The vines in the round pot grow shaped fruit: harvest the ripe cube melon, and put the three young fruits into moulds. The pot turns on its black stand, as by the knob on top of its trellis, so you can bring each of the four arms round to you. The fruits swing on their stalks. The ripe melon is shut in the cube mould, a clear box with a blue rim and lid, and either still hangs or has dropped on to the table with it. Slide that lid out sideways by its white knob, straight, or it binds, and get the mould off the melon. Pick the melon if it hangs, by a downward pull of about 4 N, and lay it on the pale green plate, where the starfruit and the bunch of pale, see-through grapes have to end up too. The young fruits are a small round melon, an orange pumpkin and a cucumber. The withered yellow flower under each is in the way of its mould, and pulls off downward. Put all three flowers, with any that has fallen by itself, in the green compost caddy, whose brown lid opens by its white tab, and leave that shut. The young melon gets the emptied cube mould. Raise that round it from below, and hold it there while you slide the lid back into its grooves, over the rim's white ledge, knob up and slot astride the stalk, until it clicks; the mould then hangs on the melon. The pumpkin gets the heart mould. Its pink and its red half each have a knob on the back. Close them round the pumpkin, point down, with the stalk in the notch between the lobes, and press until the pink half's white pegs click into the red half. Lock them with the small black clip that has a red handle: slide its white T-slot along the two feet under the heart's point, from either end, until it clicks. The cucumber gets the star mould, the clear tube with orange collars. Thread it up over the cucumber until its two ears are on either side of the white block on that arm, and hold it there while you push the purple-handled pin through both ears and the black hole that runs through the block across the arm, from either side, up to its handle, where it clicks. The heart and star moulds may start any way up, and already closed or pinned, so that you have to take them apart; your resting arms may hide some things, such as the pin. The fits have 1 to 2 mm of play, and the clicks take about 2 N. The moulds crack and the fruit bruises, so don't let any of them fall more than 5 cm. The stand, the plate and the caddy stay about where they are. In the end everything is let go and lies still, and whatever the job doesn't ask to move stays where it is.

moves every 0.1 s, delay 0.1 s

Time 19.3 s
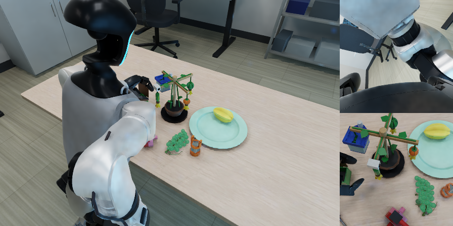C543 R461648309417535544549582528095e474570292 L475644433586544476532489594047e416635388

L504503489494505498500
L503503490495505498500
L503503489495505498500
L503502489495505498500
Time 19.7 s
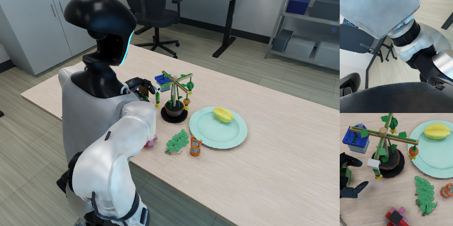C543 R461648309417535544549582528095e474570292 L477645430586540468537493593047e415635387

L503502490495504498500
L503502490495504498500
L502502491495504498500
L502502494497503499500
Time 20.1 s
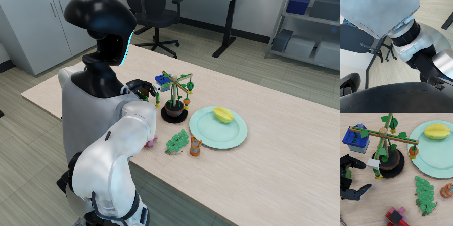C543 R461648309417535544549582528095e474570292 L477645427585537463541497591047e415635386

L501501496
L500502498
L500502498
L500501498
L500502498
L500502498
L500502498
L500501498
L500501498
L501501499
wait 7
L506503497
L510504495
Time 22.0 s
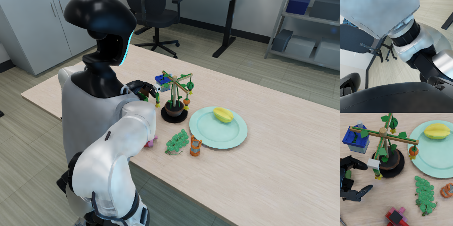C543 R461648309417535544549582528095e474570292 L478646426585535461543498590047e415635386

L512505494
L507504496
L506504497
L506503498
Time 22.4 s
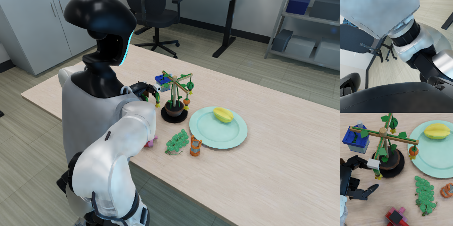C543 R461648309417535544549582528095e474570292 L481647424585534460543499590047e417635386

L507503497
L507503497
L507504497
L507503497
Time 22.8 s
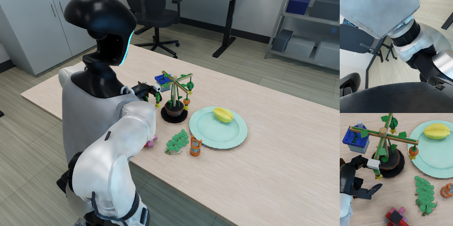C543 R461648309417535544549582528095e474570292 L484648423585534460543499590047e419636385

L504502498
L502500499
hold
hold
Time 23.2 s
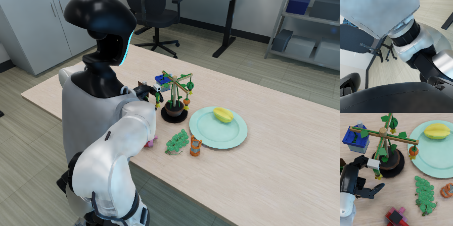C543 R461648309417535544549582528095e474570292 L485649422585535460543499590047e420636385

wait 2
L500499501500500500460
L500500501500500500460
L500500500500500500467
L500500500500500500485
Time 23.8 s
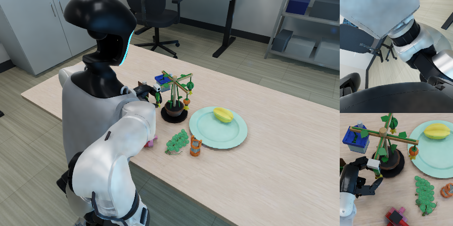C543 R461648309417535544549582528095e474570292 L485649422585535460543499590015e420636385

L500500500500500500490
L500500500500500500490
L500500500500500500491
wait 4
L501506500
L501512500
L490511506500500501491
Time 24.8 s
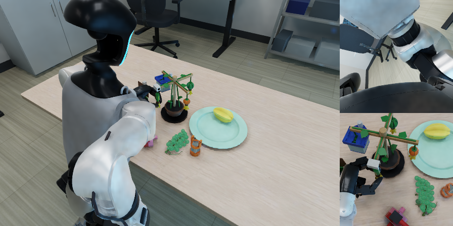C543 R461648309417535544549582528095e474570292 L485650423585535460543499590013e420636385

L479507513500499502491
L477493520501495504491
L482482523501493506491
L483478525501489509491
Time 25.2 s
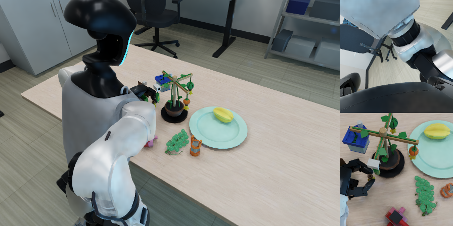C543 R461648309417535544549582528095e474570292 L480651427584539463541500591013e417635387

L481482528502487511491
L477489529501484512491
L475493530500483512491
L474498530500481511491
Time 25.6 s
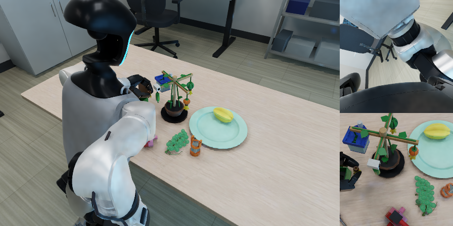C543 R461648309417535544549582528095e474570292 L475644435584549475528502596013e419634394

L473501530500480510491
L473508528500480510491
L471514528500480510491
L475522522500483508491
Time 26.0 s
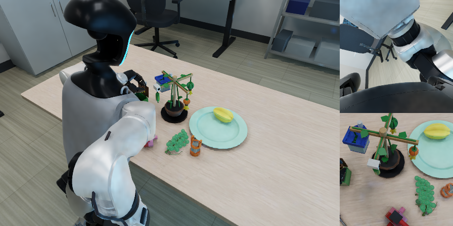C543 R461648309417535544549582528095e474570292 L467645444581558492507505600013e420634398

L481523516500487505491
L486522511500492504491
L488518509501494504491
L492515506501496502491
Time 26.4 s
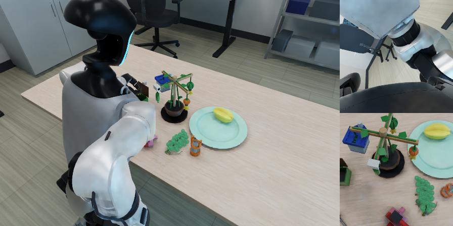C543 R461648309417535544549582528095e474570292 L462653449578563502493505600013e421635396

L495513504
L496511503
L497510502
L497509501
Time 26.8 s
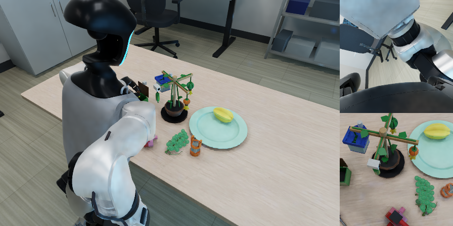C543 R461648309417535544549582528095e474570292 L461657449577563504491505599013e422635394

L497509502
L497509502
L497506502
L497503501
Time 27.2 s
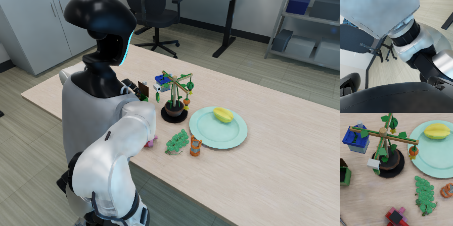C543 R461648309417535544549582528095e474570292 L461660450577563504491505599013e422635393

L497501501
L497501501
L497501501
L497501501
L497501501
L497501501
L498500501
hold
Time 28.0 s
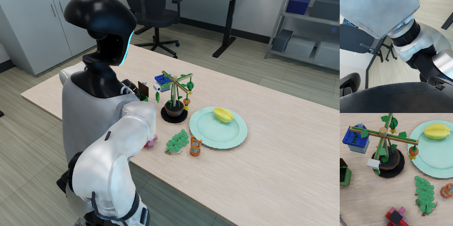C543 R461648309417535544549582528095e474570292 L460660450577564505490505599013e422635392

hold
L499500501500500501524
L499500501500500501524
L500500500500500501519
L500500500500500500512
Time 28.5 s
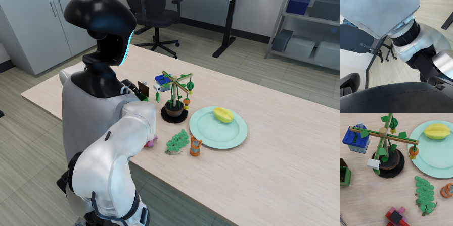C543 R461648309417535544549582528095e474570292 L460660450577564505490505599021e422635393

L501499500500500500509
L501499500500501500507
L501499500500501500506
L501499500500501500505
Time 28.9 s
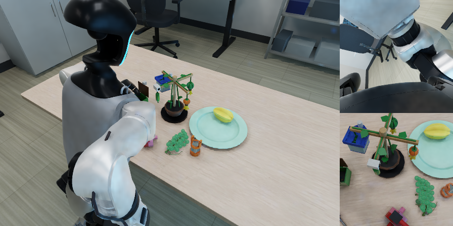C543 R461648309417535544549582528095e474570292 L460661450577564505490505599026e422635393

L501499501500500500505
L501499501501500500505
L501499500500500500505
hold
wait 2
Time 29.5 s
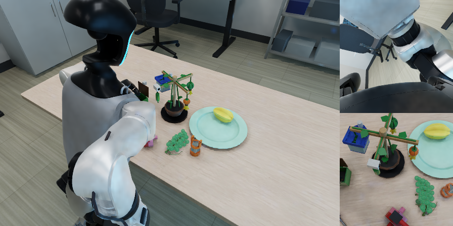C543 R461648309417535544549582528095e474570292 L460661450577564505490505599027e422635393

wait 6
L500493501
L500486501
L496479502501504501500
L491476502502508503500
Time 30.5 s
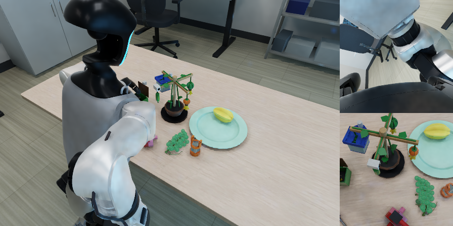C543 R461648309417535544549582528095e474570292 L460657450577564504491505599027e421635394

L487484502502514505496
L484495500501517507500
L484502498499520507492
L483503498499520507493
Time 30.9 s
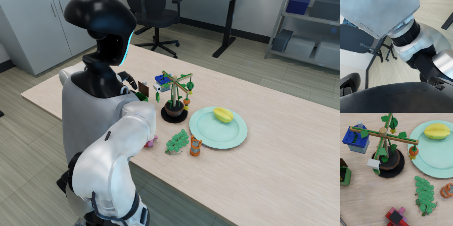C543 R461648309417535544549582528095e474570292 L456652451572569493508502600027e413631398

L482503496498519507490
L481503495497519508492
L481503494496518509490
L480503494496518509493
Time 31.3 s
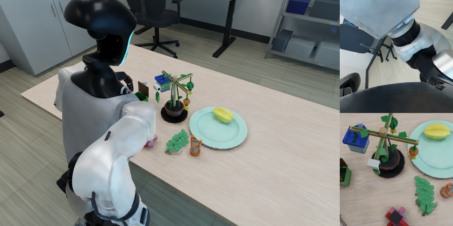C543 R461648309417535544549582528095e474570292 L450654448560576474532507595017e404626400

L479504492495517509493
L478504493495517509500
L477506492495516509493
L476507492494516510495
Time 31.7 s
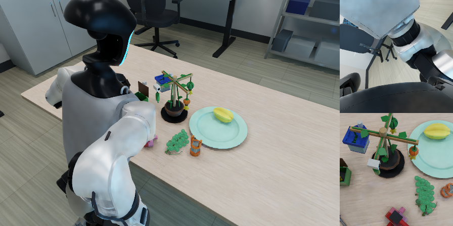C543 R461648309417535544549582528095e474570292 L444656445542580457551518584005e398620402

L475511492494515510500
L475512493494513509500
L479512493494510506500
L482509495495507504500
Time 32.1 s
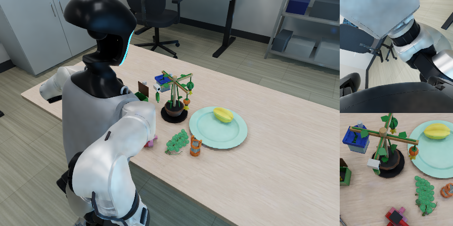C543 R461648309417535544549582528095e474570292 L437660441523581446563530571000e395615403

L485507496496505503500
L485506497497503503500
L487505498498502503500
L488504500498501502500
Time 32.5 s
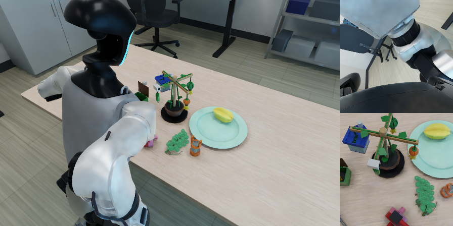C543 R461648309417535544549582528095e474570292 L433663439515579440568536564000e394614403

L489503500498501502500
L489503500498501502500
L489503500498501502500
L490502501
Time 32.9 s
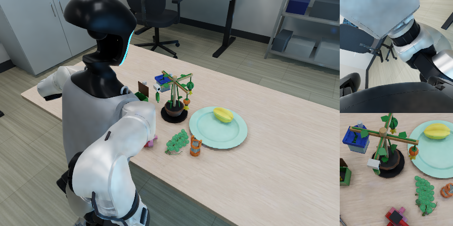C543 R461648309417535544549582528095e474570292 L430664437511578438569539561000e394613403

L492501502
L494499503
L495499503
L495498504
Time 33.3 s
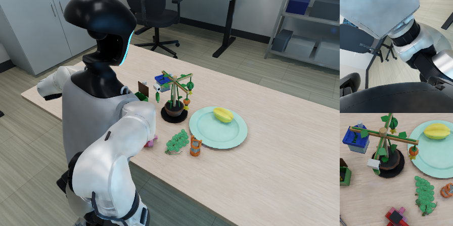C543 R461648309417535544549582528095e474570292 L429665437509577437570540559000e394613403

L495498504
L495498504
L495498504
L495498504
L495498504
L495498504
L495498504
L496498504
L498498503
hold
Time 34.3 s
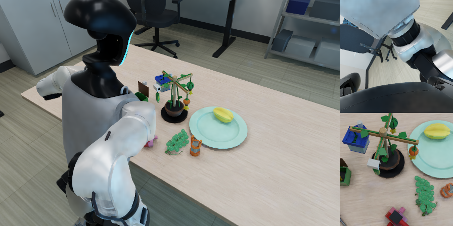C543 R461648309417535544549582528095e474570292 L428665437510577437569541560000e394613403

hold
L500503501
L500506501
L500508500
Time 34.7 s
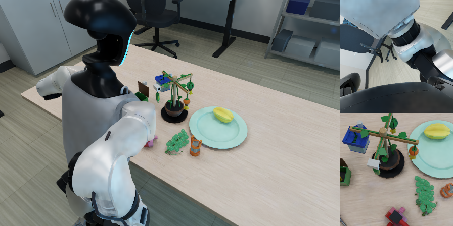C543 R461648309417535544549582528095e474570292 L428665438510577437568540561000e394613403

L500508498
L500508499
L501509499
L501510499
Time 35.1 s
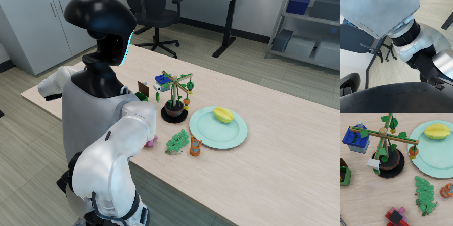C543 R461648309417535544549582528095e474570292 L428667438511577437568540561000e395614403

L500508499
L500508499
L500509499
L501510499
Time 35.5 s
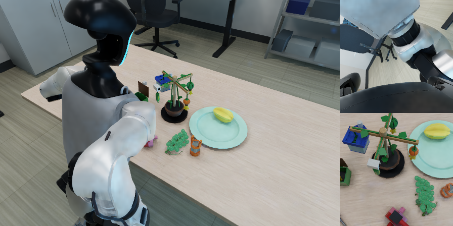C543 R461648309417535544549582528095e474570292 L428670438511577437568540561000e396615404

L501508499
L501505498
L500503498
L501502499
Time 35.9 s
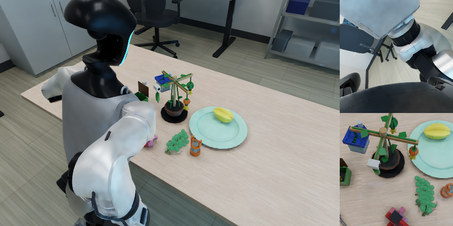C543 R461648309417535544549582528095e474570292 L428672438511577437568540561000e397616404

L501502498
L501501498
L501501499
hold
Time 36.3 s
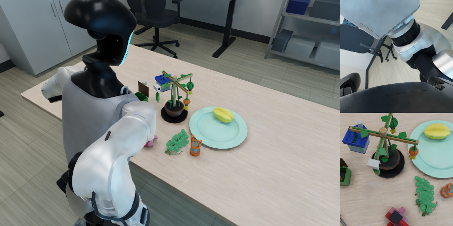C543 R461648309417535544549582528095e474570292 L428672438511577437568540561000e397616404

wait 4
L505501495
L508501492
L515500487
L518500483
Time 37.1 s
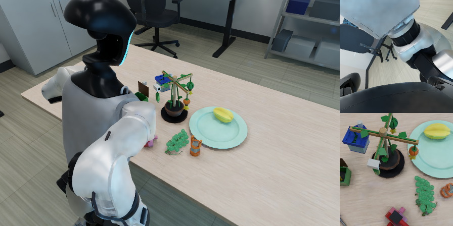C543 R461648309417535544549582528095e474570292 L430672436511577437569540561000e397617403

L520500481
L520500481
L521500481
L521500480
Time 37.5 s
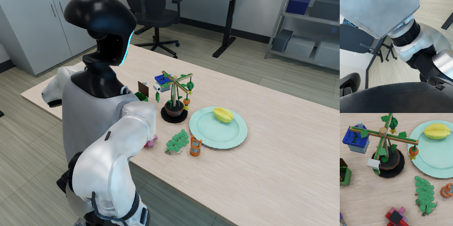C543 R461648309417535544549582528095e474570292 L437672430511577437569540561000e397619400

L521500480
L522499481
L523499482
L523499482
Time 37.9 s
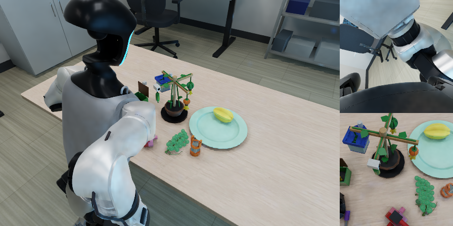C543 R461648309417535544549582528095e474570292 L444673424511577437568540561000e399622398

L523500482
L523500483
L525500484
L525499485
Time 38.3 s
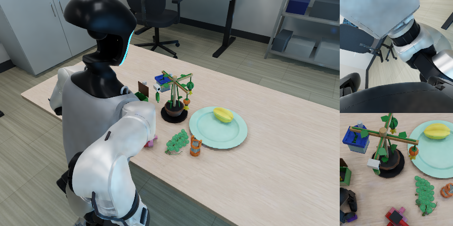C543 R461648309417535544549582528095e474570292 L452673419511577437568540561000e404626398

L526499486
L526500487
L527500487
L525501487
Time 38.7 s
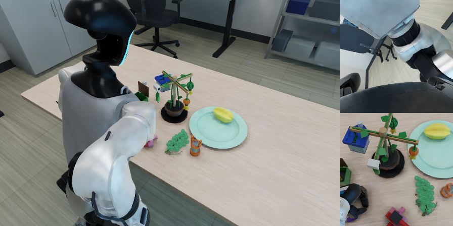C543 R461648309417535544549582528095e474570292 L462672415511577437568540561000e410630398

L525501487
L523500488
L517500490
L514500492
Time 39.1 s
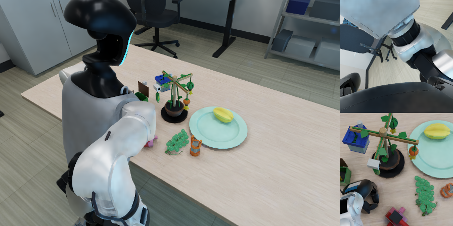C543 R461648309417535544549582528095e474570292 L470672412511577437568541561000e418633398

L513500492
L514499493
L512499493
L511499494
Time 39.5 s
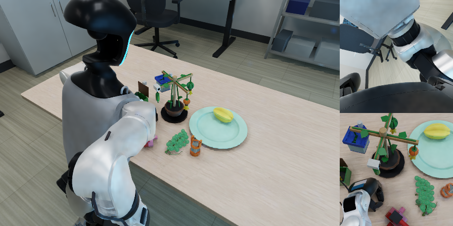C543 R461648309417535544549582528095e474570292 L474673411511577437567541561000e421634398

L510499494
L511499494
L511499494
L508498495
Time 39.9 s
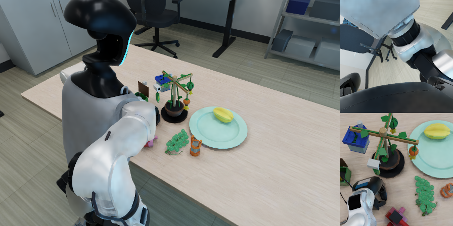C543 R461648309417535544549582528095e474570292 L476673410510577437567541561000e424634398

L505498496
L504498496
L504498497
L505498497
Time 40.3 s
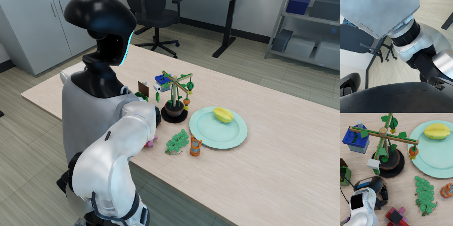C543 R461648309417535544549582528095e474570292 L477673409510577437567542561000e425634398

L504498497
L504497497
L505497497
L504497497
L504497497
L504497497
L504497497
L504497497
L504498497
L503499498
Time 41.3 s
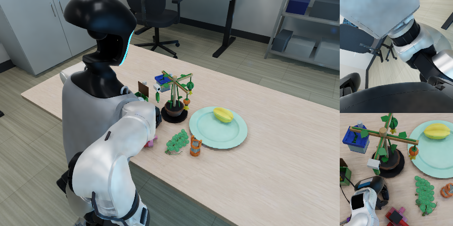C543 R461648309417535544549582528095e474570292 L478673409510577437568541561000e425634398

L502499499
hold
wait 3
Le500495514
Le500489527
